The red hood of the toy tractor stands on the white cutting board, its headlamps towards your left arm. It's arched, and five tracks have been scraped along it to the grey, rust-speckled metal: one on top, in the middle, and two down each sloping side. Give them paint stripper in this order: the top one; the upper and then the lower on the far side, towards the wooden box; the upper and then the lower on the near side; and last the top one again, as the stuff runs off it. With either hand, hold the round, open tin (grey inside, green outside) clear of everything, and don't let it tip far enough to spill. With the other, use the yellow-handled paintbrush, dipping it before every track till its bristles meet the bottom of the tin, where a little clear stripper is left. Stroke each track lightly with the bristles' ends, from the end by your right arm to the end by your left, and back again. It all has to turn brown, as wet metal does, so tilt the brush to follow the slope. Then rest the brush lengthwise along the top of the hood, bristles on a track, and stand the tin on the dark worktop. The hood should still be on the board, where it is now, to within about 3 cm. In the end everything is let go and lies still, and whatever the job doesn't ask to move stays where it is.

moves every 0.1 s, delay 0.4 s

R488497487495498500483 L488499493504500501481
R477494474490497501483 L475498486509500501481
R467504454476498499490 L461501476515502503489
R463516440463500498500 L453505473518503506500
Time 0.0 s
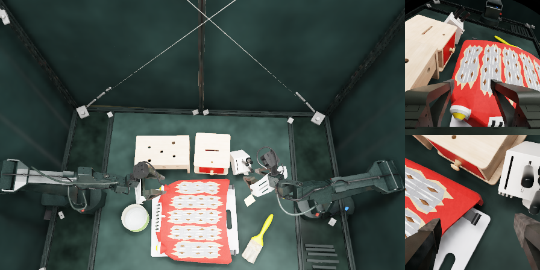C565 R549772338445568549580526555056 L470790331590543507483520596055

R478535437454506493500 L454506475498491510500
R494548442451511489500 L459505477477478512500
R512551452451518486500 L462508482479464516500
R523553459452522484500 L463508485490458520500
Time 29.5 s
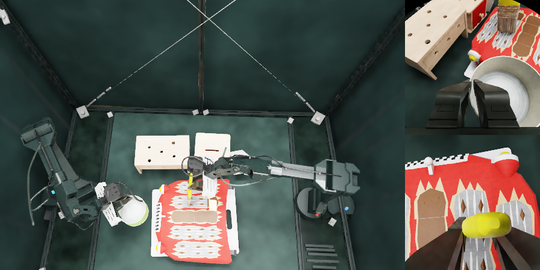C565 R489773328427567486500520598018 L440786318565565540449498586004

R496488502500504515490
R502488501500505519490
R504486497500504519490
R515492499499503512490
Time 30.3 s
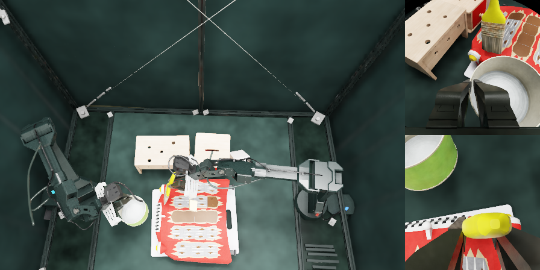C565 R476773328415551491501520598018 L440786318565565540449498586004

R560500503 L518493500498498498497
R560502501 L532493500498498498497
R561504501499501499490 L542492499
R560505501 L547493498
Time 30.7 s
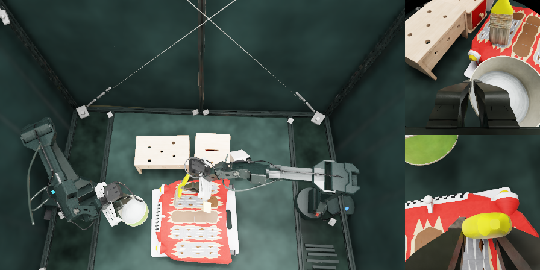C565 R491774328414550491501520598018 L440786318565565540449498586004

R560506500 L548493498
R556506501 L548492497499501497497
R553507500499500498490 L548491497499501497497
R535487503501500498490 L548490498498501496497
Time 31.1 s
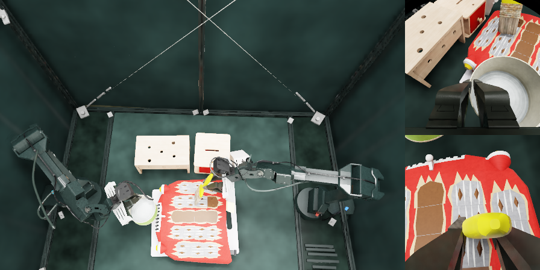C565 R509774328414550491502520598018 L450786319563566541447498585004

R518466506502501498490 L548489498498501496497
R500455494504500495490 L548489499499501496497
R489452481507498492490 L548488499499501497497
R481454469509496490490 L544491498
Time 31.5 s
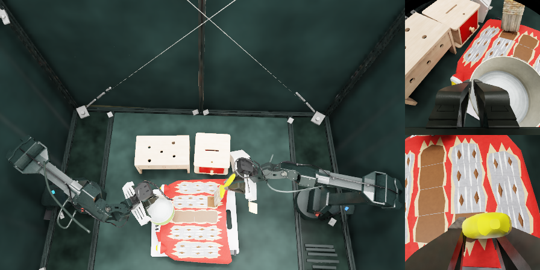C565 R529774328414551491502520598018 L468786319563566541447499585004

R478457466510496490490 L539495497499501498497
R478458468510498490490 L530498495500502500497
R478457468510499491490 L523499494
R474458470509499491490 L514496495
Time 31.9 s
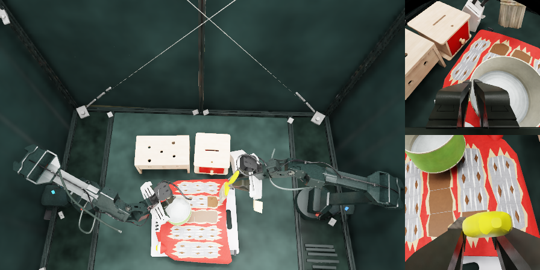C565 R526758324419558494503515599018 L483786320564566540447499585004

R470461473508500492490 L508491497
R462470481505500495490 L505488498499500497497
R457479488503501497490 L504488498
R459492499 L504488498499500497497
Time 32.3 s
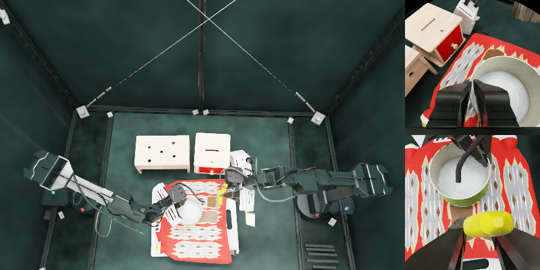C565 R519745313426568498502505600018 L490789319562567540449496586004

R464502507501502501490 L503488498499501497497
R480522507 L502490499
R493537507 L501492498
R499550503500501500490 L501494500
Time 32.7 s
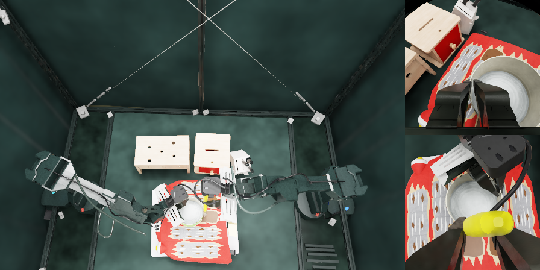C565 R504736306431573501501499600018 L491789319562567540449496586004

R502553499500500499490 L500497500
R503546498
R503537498500500500490
R504519498
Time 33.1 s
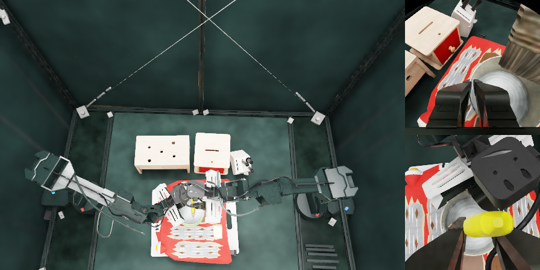C565 R496747307432573502502499600018 L492787318563566540449497586004

R504504498
R505500500
R504501500
R505500499
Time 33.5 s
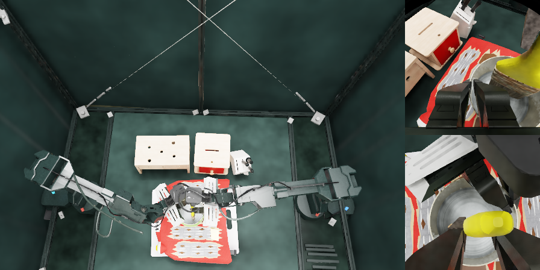C565 R496764307433574503502498600018 L492787318564566539449498586004

R505500499
R504501500
R503501499
R502500499
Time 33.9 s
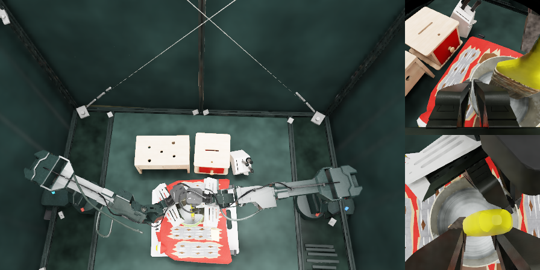C565 R496764307432574503502498600018 L492787318564566539449498586004

hold
hold
hold
R498477501499500502490 L499500498
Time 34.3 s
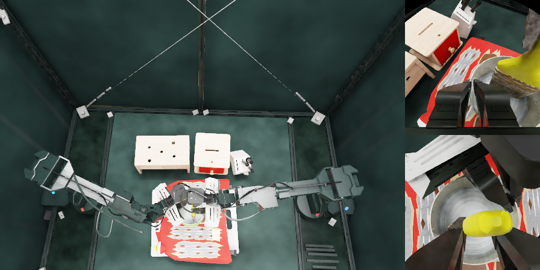C565 R496763307432573503502498600018 L492787318564566539449498586004

R496452502499500505490 L499500498
R496434503500500506490 L500500498
R497429506500501504490 L500501497
R506437505500500503490 L500501497
R515444504500500503490 L500501497
R530471511497500502490 L491499495
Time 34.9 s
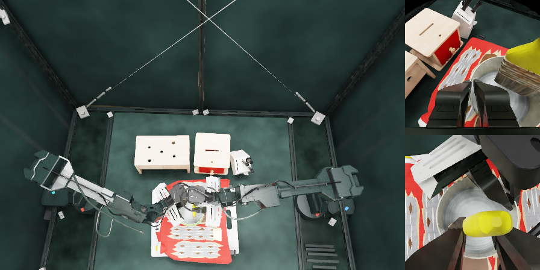C565 R497753306431572502502500600018 L492787319564566540449497586004

R543493517495500501490 L481497493499502499497
R541512534491501501490 L464501494
R533524546489501501490 L453505497
R518534556488502501490 L447507499501501502497
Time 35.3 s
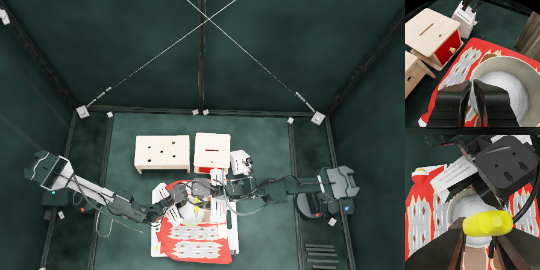C565 R502737306431572500502501600018 L492786318564566540449498586004

R511536558487502501490 L446509500502500503497
R505541557486502501490 L446508500502500503497
R502542557486502500490 L446510501502500503497
R503542555487502500490 L446510501502501503497
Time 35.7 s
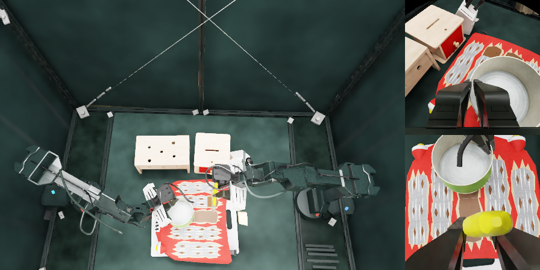C565 R516744318431572491501513599018 L478784317566565538450500587004

R503543555488502500490 L446510501502501503497
R504545544490501500490 L450509502502500503497
R504547534492501500490 L454508503502500503497
R501541516495501500490 L465507503503499502497
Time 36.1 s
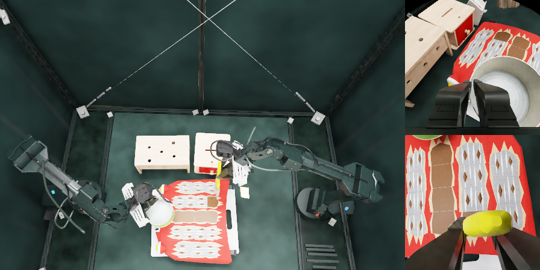C565 R518759337432571480501528596018 L460784317566565538450500586004

R499533504498501500490 L473508503503499502497
R498520501 L484508502503500503497
R498510501 L492508502504500503497
R497503501 L497507502504500502497
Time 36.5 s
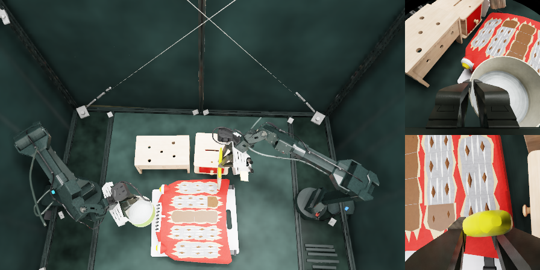C565 R520773348432569474501536593018 L445784318566565538449501586004

R497501502 L499507501504500502497
R497500502 L499507500503500502497
R497500502 L500507500504500502497
R498500501 L499506500503500502497
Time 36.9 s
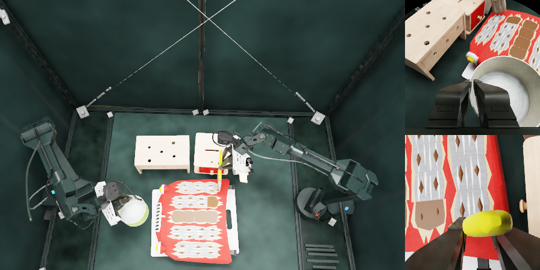C565 R521779348433569474502537593018 L440784318566565538449502586004

R498499502 L500504499
L500501500
hold
hold
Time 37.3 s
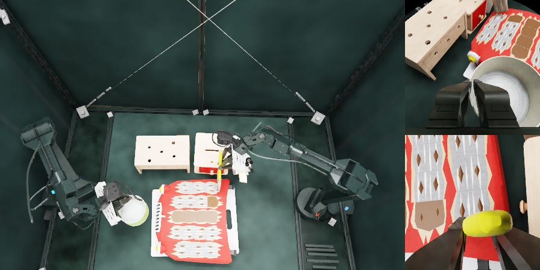C565 R520780348432569474502537593018 L440785318565565540449499586004

hold
R499498501
R499498501
hold
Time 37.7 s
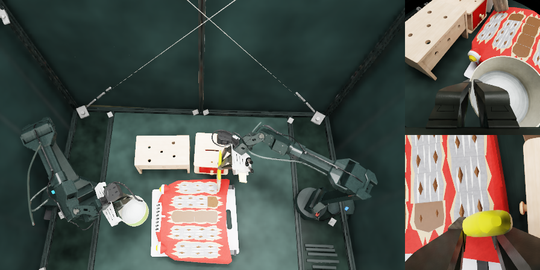C565 R520779348432569474502537593018 L440785318565565540449498586004

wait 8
R499490496502499501490
R498480493504498503490
R499474482507496504490
R500471473509494504490
R502480466509494503490
R504487464509494502490
R504496465508494501490
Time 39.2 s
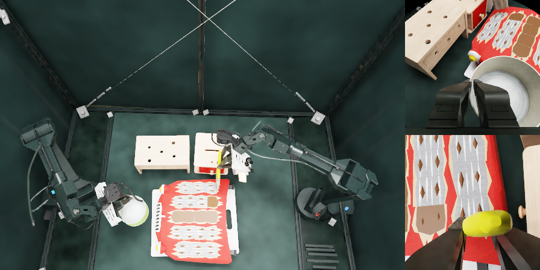C565 R519775347431568476500533594018 L440785318565565540449498586004

R504505467506495500490
R504513476503497499490
R503517483
R503515492
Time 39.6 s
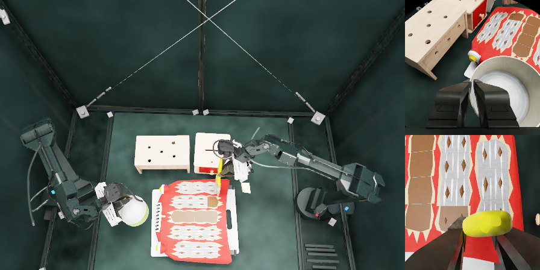C565 R519768335431569478492523597018 L440785318565565540449498586004

R503509496
R504505498
R503505498
R503505498
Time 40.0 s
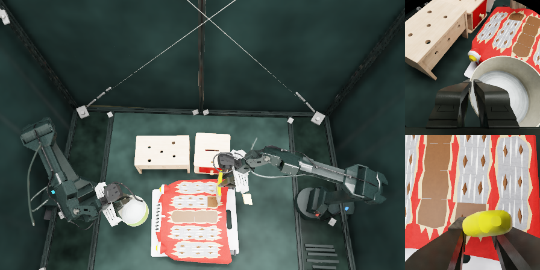C565 R519772329431569478489520597018 L440785318564565540449498586004

R503505498
R502503499
R501502499
hold
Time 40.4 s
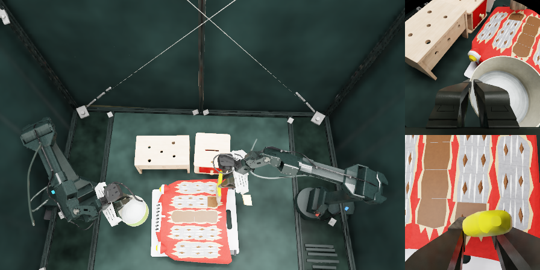C565 R519772329431569478489520597018 L440785318564565540449498586004

hold
hold
hold
R500502499
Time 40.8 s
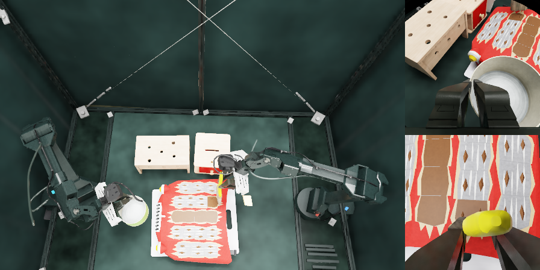C565 R520773329432570478490521597018 L440785318564565540449498586004

R500503499
R500505499
R500506499
R500506498
R500505498
R500506498
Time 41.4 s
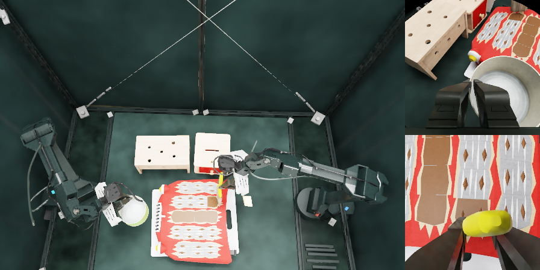C565 R520774328432570478490521597018 L440785318564565540449498586004

R500500500
R500500500500500500490
hold
hold
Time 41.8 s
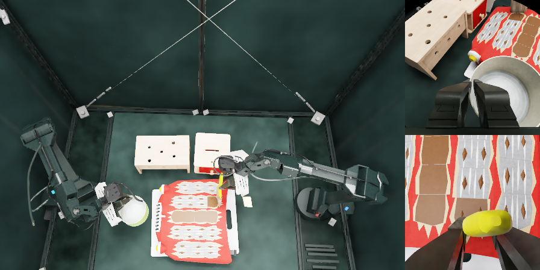C565 R520775328431569479490520597018 L440785318564565540449498586004

R489500498500499500490
R478498494500498501490
R462498492
R453499492500500502490
R448499495
R447496497501500503490
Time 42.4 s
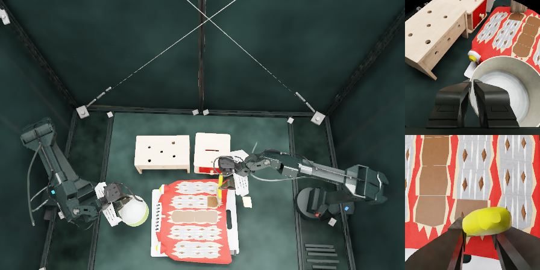C565 R518775328431569478489520597018 L440785318564565540449498586004

R447494500501500504490
R447492501500500504490
R447492501500500504490
R448490501500501504490
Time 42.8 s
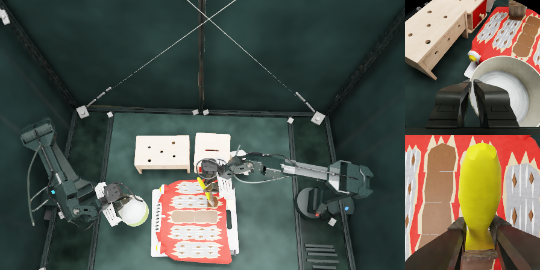C565 R504776325431569478489521597018 L440785318564565540449498586004

R455490500501500504490
R463489500501500504490
R479491507499503511490
R492493514497506519490
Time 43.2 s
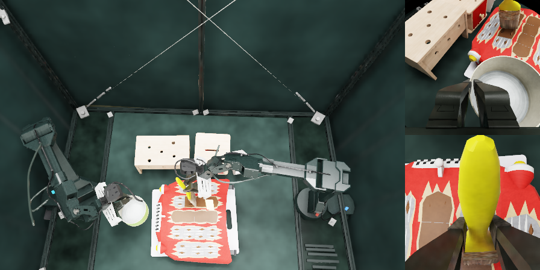C565 R486776326429567478489520597018 L440785318564565540449498586004

R498495515496507522490
R499494514496508522490
R500495511497506514490
R501496510497505506490
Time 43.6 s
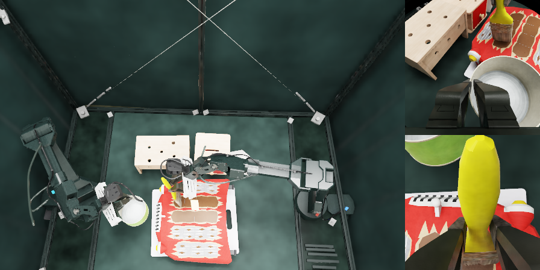C565 R474775325422559478487520597018 L440785318564565540449498586004

R502495508498503502490
R503496507
R503495506
R502495506
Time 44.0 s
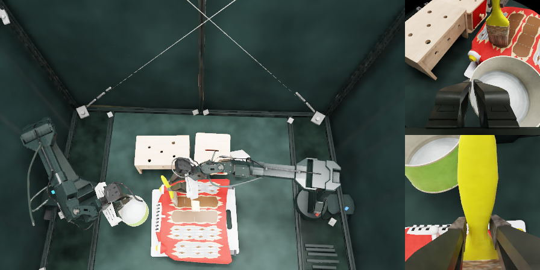C565 R474775327412543480489521597018 L440785318564565540449498586004

R502496505
R501496503
R501495502
R501497500
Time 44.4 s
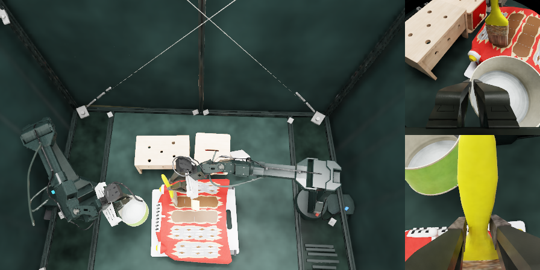C565 R474775327412543481489522597018 L440785318564565540449498586004

R500498500
hold
hold
hold
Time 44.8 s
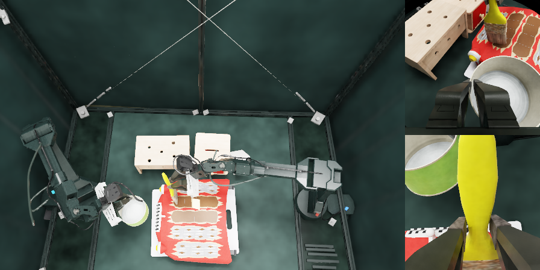C565 R474775329411542481490522597018 L440785318564565540449498586004

R500501499
R500503499
R500505499
R500506499
R500507498
R500507498
R499508497
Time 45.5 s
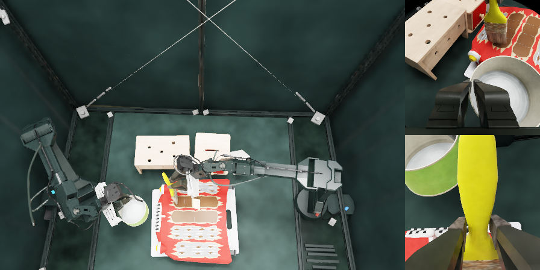C565 R474775329411542481489521597018 L440785318564565540449498586004

R499509498
R500500500500500500490
R500500500
hold
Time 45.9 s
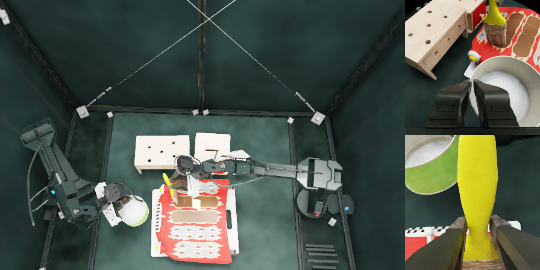C565 R475776329411541482490521597018 L440785318564565540449498586004

hold
hold
R510503502
R521505506499501500490 L500499500
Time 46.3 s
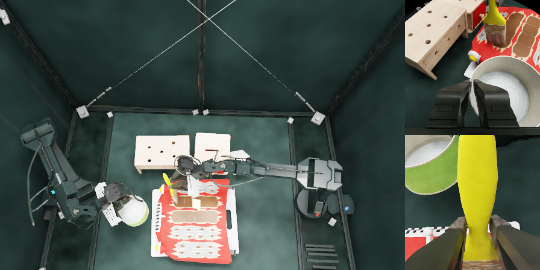C565 R475776329411541482490520597018 L440785318564565540449498586004

R539509505
R551511504498501498490
R558512501498500497490 L509497500498499499497
R560511499498500496490 L518494500
